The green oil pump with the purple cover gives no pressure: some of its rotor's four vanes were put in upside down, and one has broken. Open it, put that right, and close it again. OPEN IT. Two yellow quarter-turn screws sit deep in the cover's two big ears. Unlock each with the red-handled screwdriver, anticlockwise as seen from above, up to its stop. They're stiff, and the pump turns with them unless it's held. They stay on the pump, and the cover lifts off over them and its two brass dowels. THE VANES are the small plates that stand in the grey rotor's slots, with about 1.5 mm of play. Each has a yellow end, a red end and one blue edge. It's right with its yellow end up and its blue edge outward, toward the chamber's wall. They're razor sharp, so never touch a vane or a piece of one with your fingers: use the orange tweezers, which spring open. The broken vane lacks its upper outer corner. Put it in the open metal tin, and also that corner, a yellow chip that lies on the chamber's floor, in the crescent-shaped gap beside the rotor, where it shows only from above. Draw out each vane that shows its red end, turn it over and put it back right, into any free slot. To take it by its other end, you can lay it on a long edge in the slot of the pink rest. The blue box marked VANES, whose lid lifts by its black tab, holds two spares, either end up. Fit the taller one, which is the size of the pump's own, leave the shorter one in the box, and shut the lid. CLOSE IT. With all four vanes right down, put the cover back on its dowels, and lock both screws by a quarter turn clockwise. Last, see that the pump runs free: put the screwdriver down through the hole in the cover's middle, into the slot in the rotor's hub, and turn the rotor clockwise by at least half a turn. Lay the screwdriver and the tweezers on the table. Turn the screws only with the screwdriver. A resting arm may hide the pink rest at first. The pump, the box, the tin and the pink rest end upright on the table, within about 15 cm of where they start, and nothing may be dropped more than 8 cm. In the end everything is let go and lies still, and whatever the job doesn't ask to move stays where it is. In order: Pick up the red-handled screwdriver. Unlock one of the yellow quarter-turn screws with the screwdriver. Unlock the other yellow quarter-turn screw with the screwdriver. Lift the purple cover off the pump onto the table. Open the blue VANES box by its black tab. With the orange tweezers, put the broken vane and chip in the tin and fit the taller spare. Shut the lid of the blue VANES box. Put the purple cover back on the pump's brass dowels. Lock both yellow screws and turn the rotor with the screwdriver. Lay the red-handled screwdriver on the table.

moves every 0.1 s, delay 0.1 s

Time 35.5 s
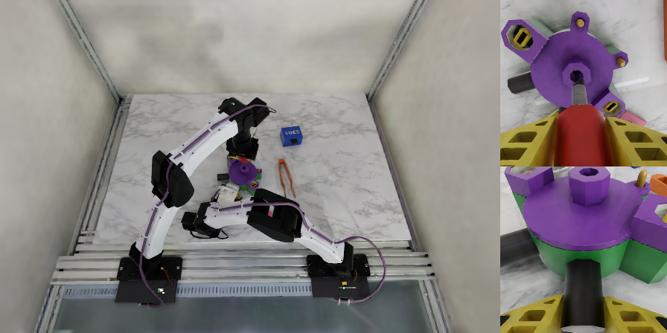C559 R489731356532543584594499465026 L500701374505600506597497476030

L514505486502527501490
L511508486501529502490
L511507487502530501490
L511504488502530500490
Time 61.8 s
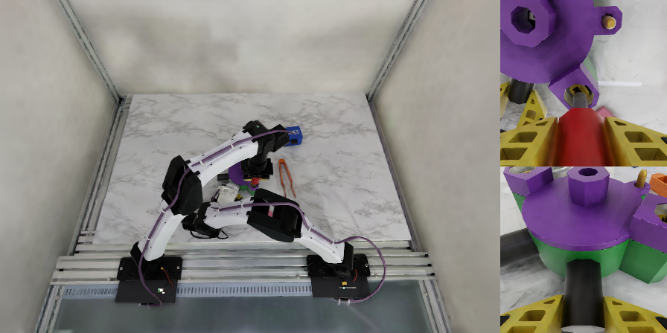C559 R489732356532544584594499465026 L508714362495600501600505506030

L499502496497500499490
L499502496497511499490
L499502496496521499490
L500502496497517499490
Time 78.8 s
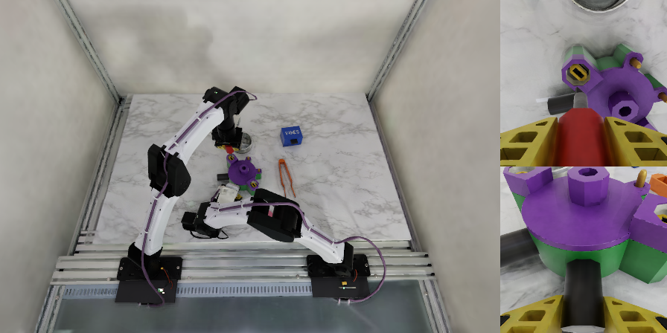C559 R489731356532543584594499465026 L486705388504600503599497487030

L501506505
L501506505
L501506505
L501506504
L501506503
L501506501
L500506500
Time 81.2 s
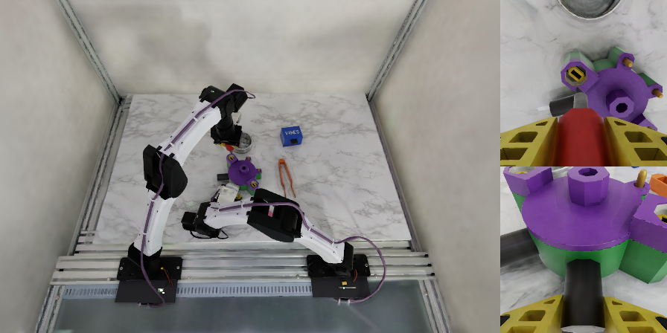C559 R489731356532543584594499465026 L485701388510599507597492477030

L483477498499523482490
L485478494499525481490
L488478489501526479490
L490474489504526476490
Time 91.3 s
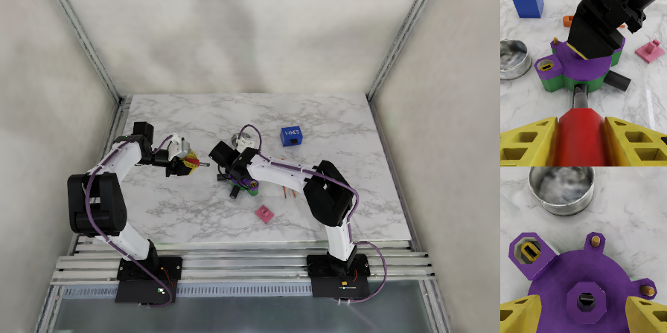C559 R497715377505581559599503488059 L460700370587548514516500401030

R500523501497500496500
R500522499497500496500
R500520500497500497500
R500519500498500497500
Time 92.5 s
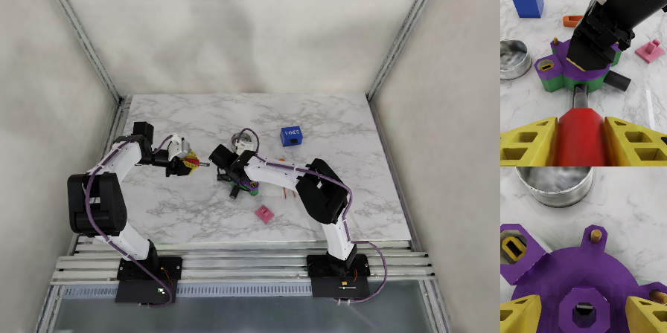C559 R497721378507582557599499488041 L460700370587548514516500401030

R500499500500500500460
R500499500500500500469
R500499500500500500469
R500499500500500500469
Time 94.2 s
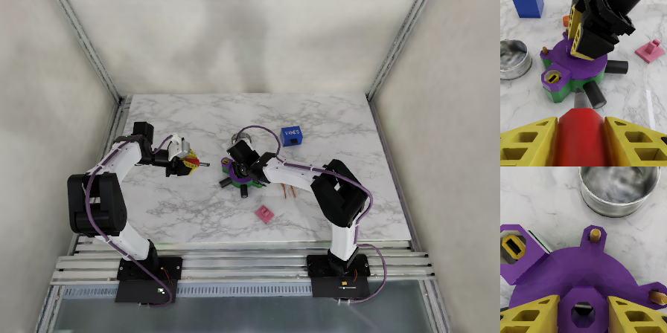C559 R496721380477581554592500540032 L460700370587548514516500401030

R496498491499471498490
R496499490499471498490
R496499489499471498490
R496499488499470498490
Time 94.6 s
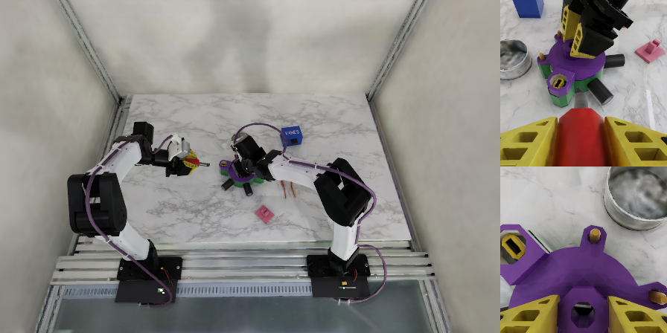C559 R495721381466581547581500559032 L460700370587548514516500401030

R497499486499470498490
R497499486499470498490
R497499485499470498490
R497499485499471498490
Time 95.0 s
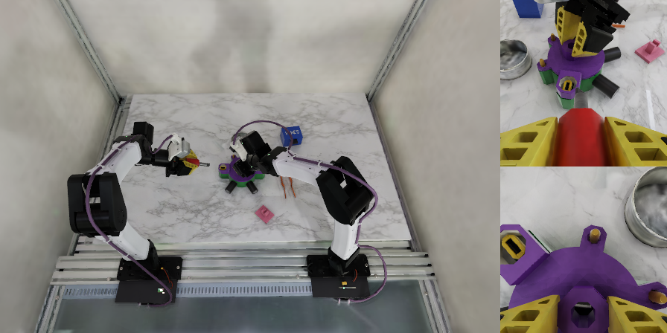C559 R494721380456581538565499576032 L460700370587548514516500401030

R497499486498471498490
R497499488498471498490
R497499489498471498490
R496499490499471498490
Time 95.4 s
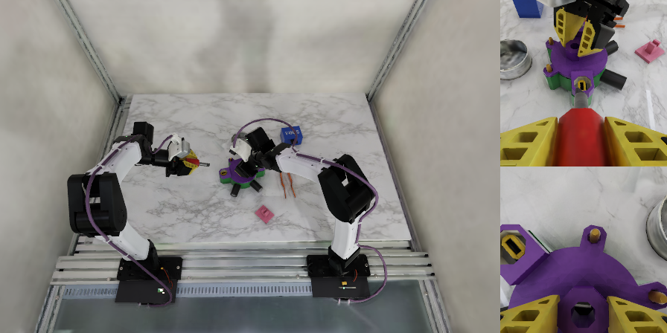C559 R494721379448581527545499589032 L460700370587548514516500401030

R496499488499471498490
R496499487499471498490
R496500487498471499490
R497500487497472499490
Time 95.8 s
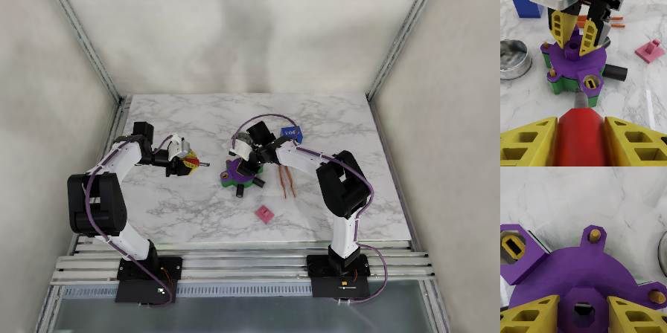C559 R494721379445582516523497597032 L460700370587548514516500401030

R498501486497472500490
R498501485497472500490
R499502485496472500490
R499502485496473500490
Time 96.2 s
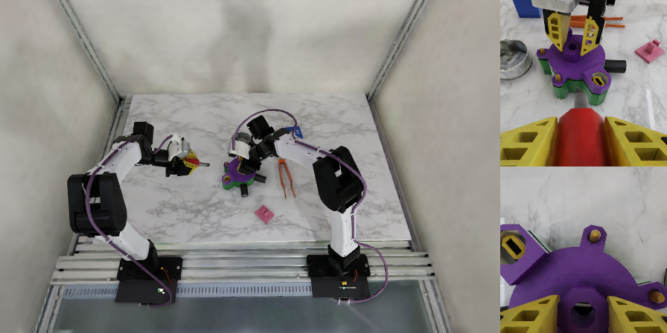C559 R493721379443582504501496600032 L460700370587548514516500401030

R500503485496474500490
R501502485496481500490
R502503485496487499490
R503503486495493499490
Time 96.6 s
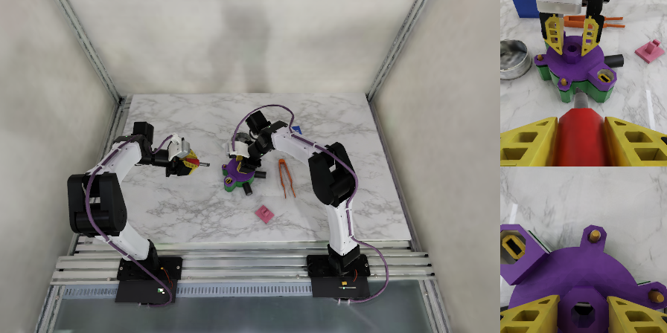C559 R492720378443582495484495599032 L460700370587548514516500401030

R503503487495497499490
R504503488494498499490
R504503488494498499490
R504504488494498498490
R503503488494498499490
R504503488494498499490
R504503488494498499490
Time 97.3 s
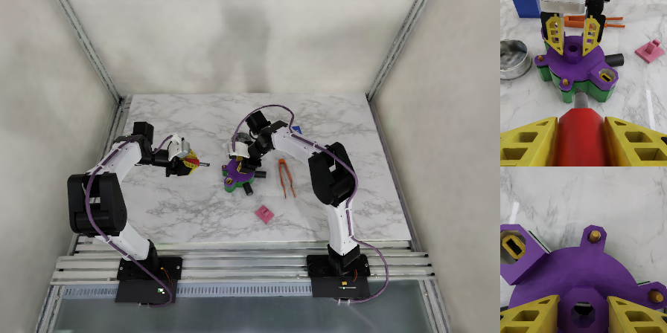C559 R492720378443582494482495598032 L460700370587548514516500401030

R503503489495498499490
R502503491495499499490
R501502493496500499490
R501502495497500499490
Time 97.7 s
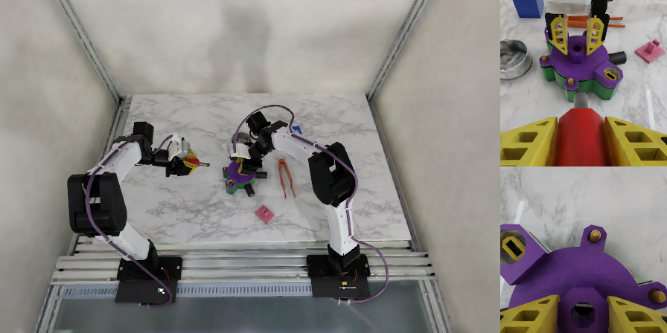C559 R493721376444582491481498598032 L460700370587548514516500401030

R500501497
hold
hold
hold
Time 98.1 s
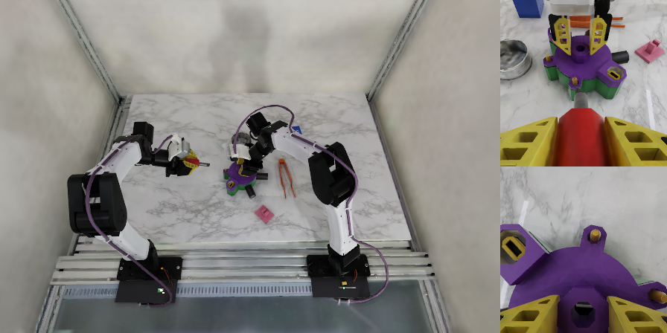C559 R493721375444582489480500598032 L460700370587548514516500401030

R498500501
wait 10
R500493502
R500486502
R500480501
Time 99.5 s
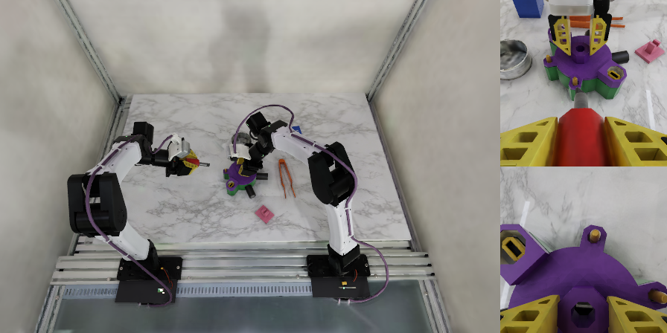C559 R493721375445583488481501598032 L460700370587548514516500401030

R500474501
R499469501
R499466502503500502490
R499469502504500502490
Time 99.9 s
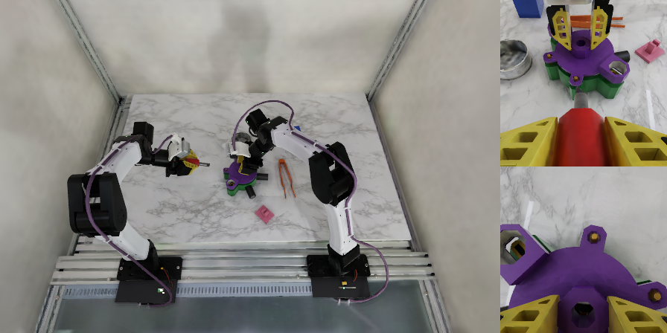C559 R494717375446583487481504598032 L460700370587548514516500401030

R499471502504500503490
R498472503505500503490
R498470504506500504490
R497471506507499504490
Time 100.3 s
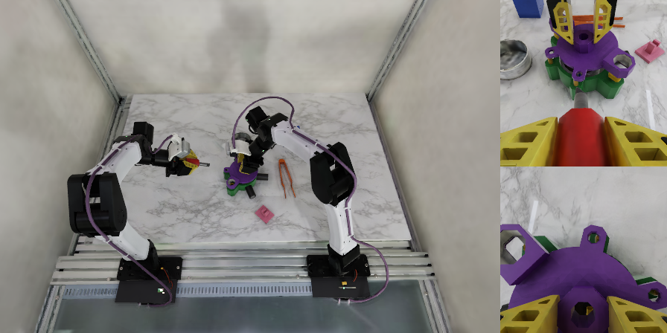C559 R495715374448584484482507598032 L460700370587548514516500401030

R496473507508499505490
R495474507508499505490
R495476507508499505490
R495476508508499505490
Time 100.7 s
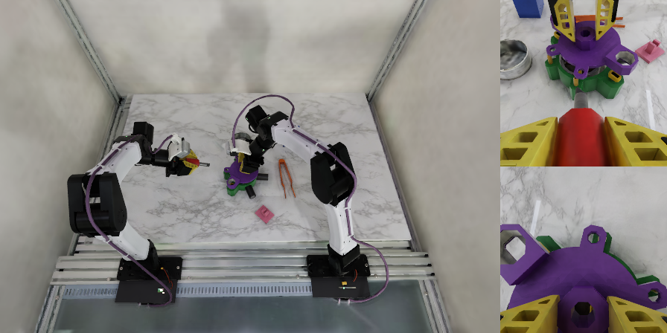C559 R495714373448584483482508598032 L460700370587548514516500401030

R494476509509499506490
R495478508508499505490
R496481506507499505490
R496482505507499504490
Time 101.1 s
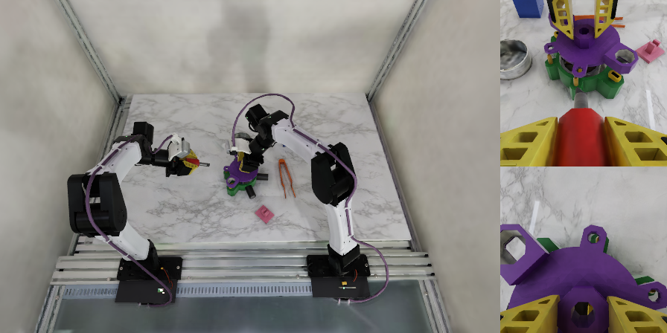C559 R494712374447583485482506598032 L460700370587548514516500401030

R497486504505499503490
R497493504504499502490
R498500504
R499503501
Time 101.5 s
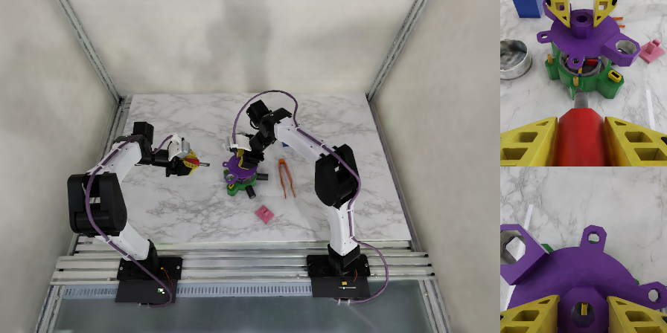C559 R494707375445582489481501598032 L460700370587548514516500401030

R500504500
R501504500
R501504500
R501504499
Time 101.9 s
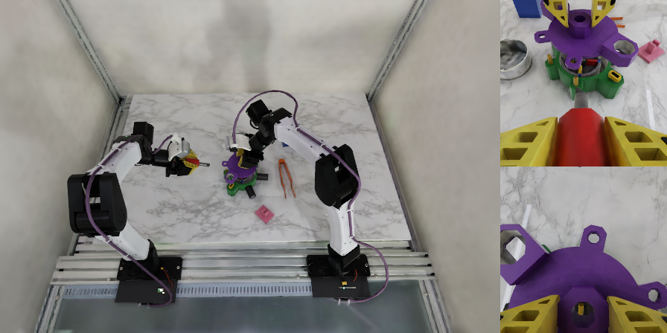C559 R494707376444582489481500598032 L460700370587548514516500401030

R501504499
R501504499
R501504499
R501504499
R501504499
R501504499
R501504499
R501503499
R506499503499502500490
R512494507499504500490
R522495515499507500490
R533496523499511500490
R539496527499513500490
R541496526499513500490
R539494524500512500490
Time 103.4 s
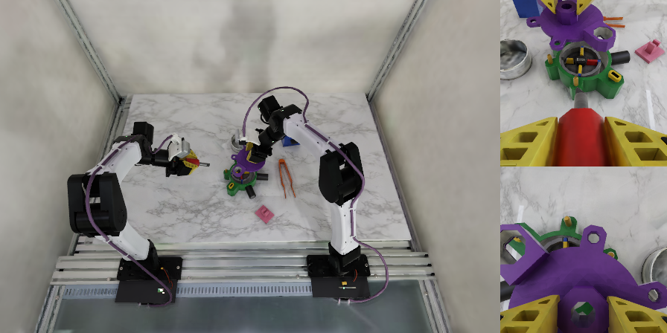C559 R504708384444583495493501600032 L460700370587548514516500401030

R538494523501512500490
R527493515501508500490
R529493514501509501490
R532492516501510501490
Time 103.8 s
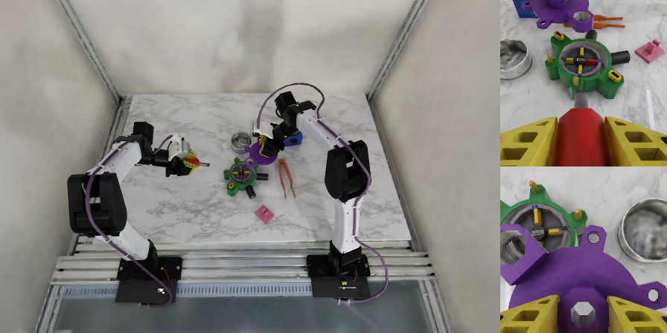C559 R514709391444583500503501600032 L460700370587548514516500401030

R539492519501512501490
R531490516502509501490
R531491514502509501490
R532492512502509501490
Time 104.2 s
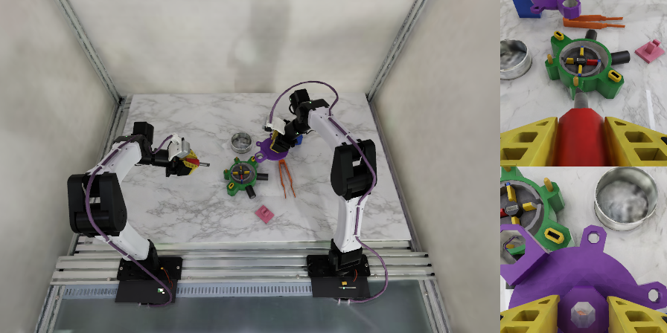C559 R525710396445583506514502599032 L460700370587548514516500401030

R538492514502511501490
R532490512502509501490
R533489512503509501490
R533489510503509501490
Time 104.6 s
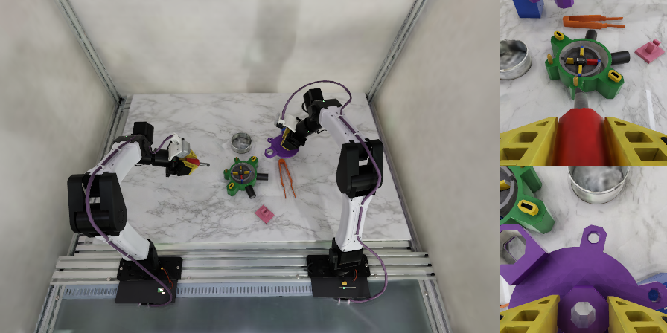C559 R536711400446583511524502597032 L460700370587548514516500401030

R539490511503511501490
R532490509503509501490
R533490508503509501490
R534491506503509500490
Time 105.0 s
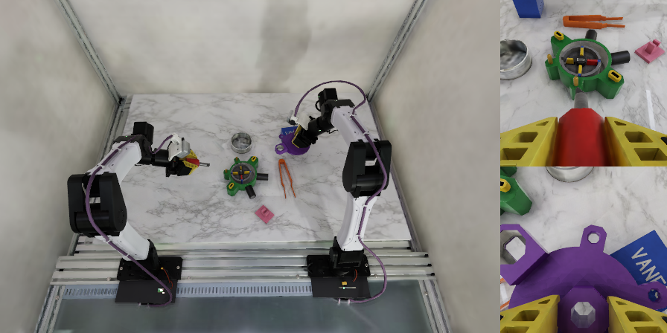C559 R546711403447583517533502594032 L460700370587548514516500401030

R537491506502510500490
R544492506503511500490
R546494506503512500490
R546496504503512500490
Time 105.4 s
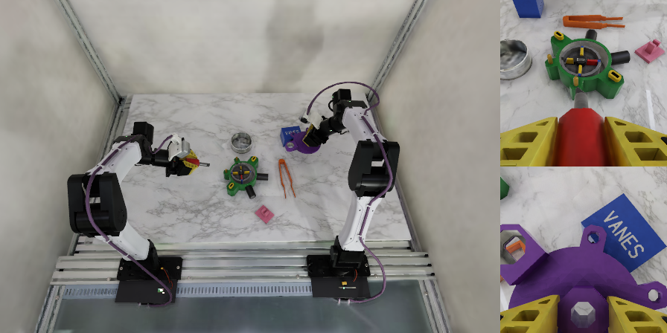C559 R559712405449583523544502590032 L460700370587548514516500401030

R532494503503508500490
R531496502503508500490
R533498501503508500490
R541502500503510500490
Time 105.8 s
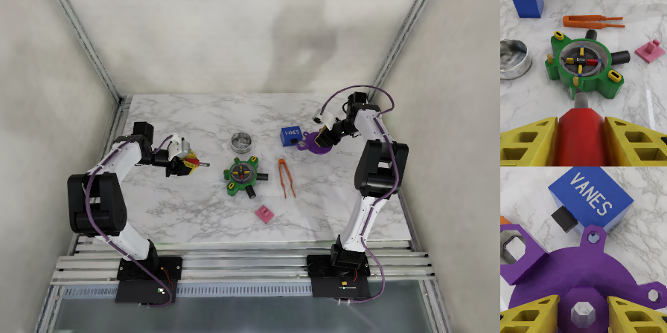C559 R570714406452583527552502585032 L460700370587548514516500401030

R533499501503508500490
R532500501504508500490
R532503501504507500490
R537507499503509500490
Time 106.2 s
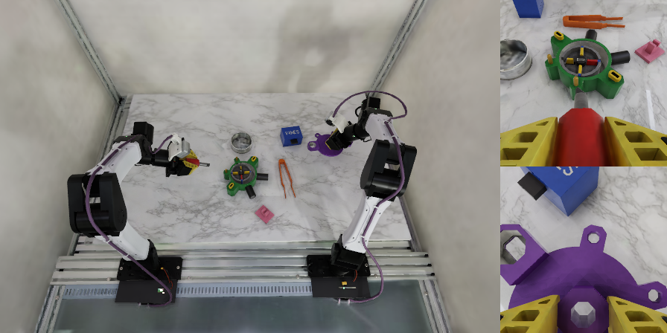C559 R581717405455583532560502580032 L460700370587548514516500401030

R532503500503507500490
R528509501503506500490
R521516501502505500490
R519522500501504500490
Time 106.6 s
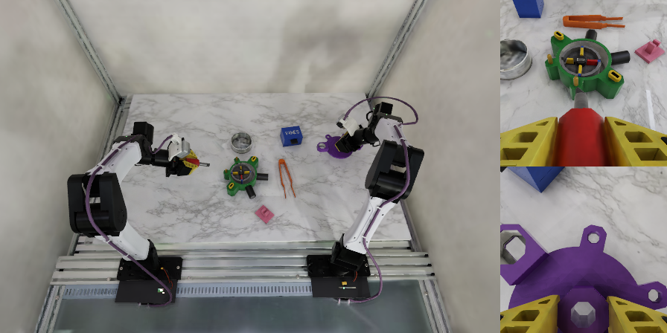C559 R590720405458583537566500575032 L460700370587548514516500401030

R516518500500504501490
R511520502
R505524502
R502528500
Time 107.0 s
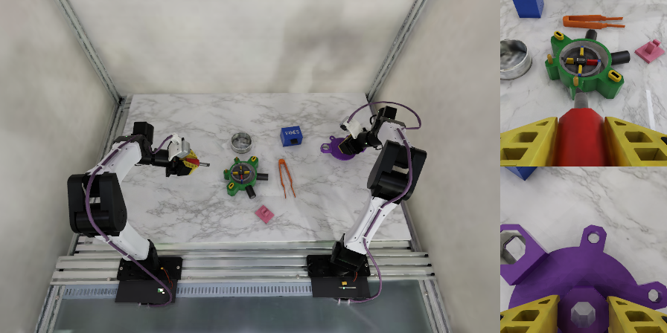C559 R594722405460582541568497573032 L460700370587548514516500401030

R502527499
R502524500
R502521501
R502521500
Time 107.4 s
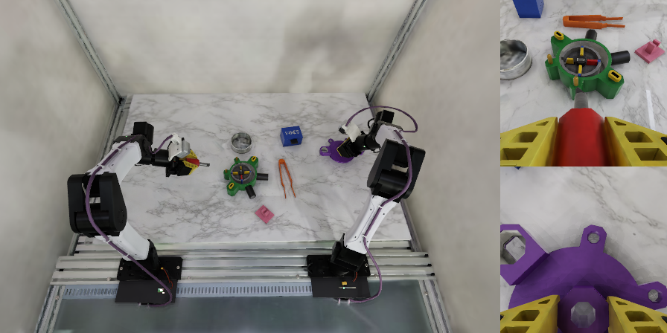C559 R594727405460582540568497573032 L460700370587548514516500401030

R501522499
R501522499
R501519499
R501516499
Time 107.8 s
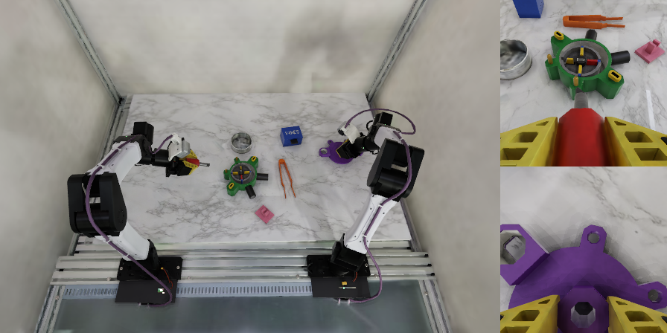C559 R594730406460582540568497573032 L460700370587548514516500401030

R501513498
R501513498
R501513497498500502490
R501511497
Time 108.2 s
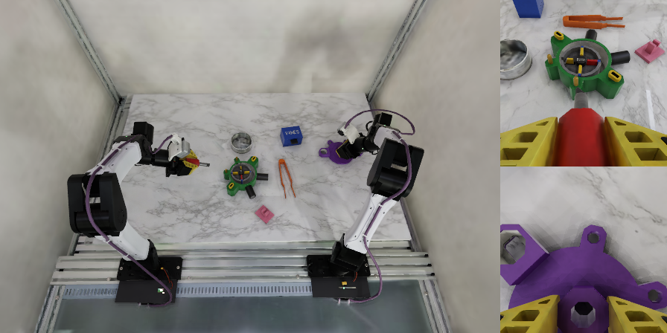C559 R594731406460582540568498573032 L460700370587548514516500401030

R501507498
R501504499
R500504499
R500503499
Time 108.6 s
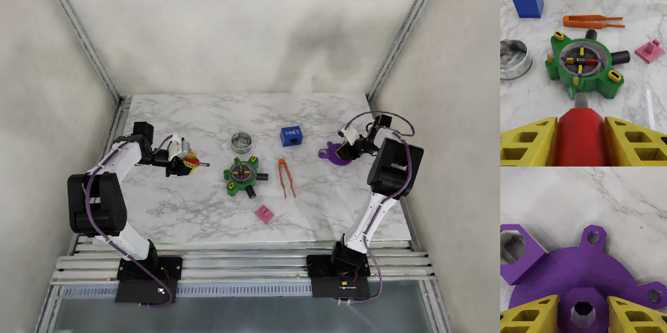C559 R594732405458582540568499573032 L460700370587548514516500401030

R500503499
R500503499
R500503499
R500503499
R500503499
R500503499
R500503499
R500503499
R500503499
R501503499
R501502499499500499525
R500502499499500499525
R500502499499500499522
R499495501
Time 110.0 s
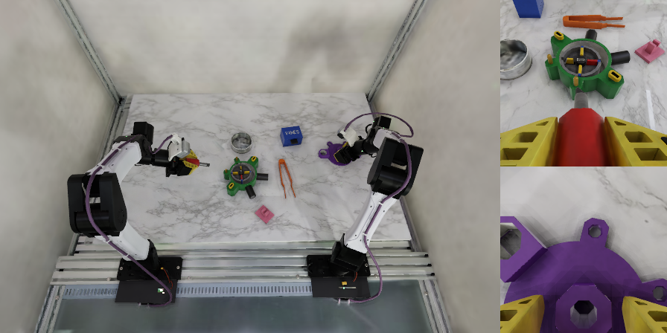C559 R595734405459582539568499573055 L460700370587548514516500401030

R499495500
R499495500
R499495500
R499484499
R498474498
R499456497
R500438497
R496419502503502499500
R496424504505502499500
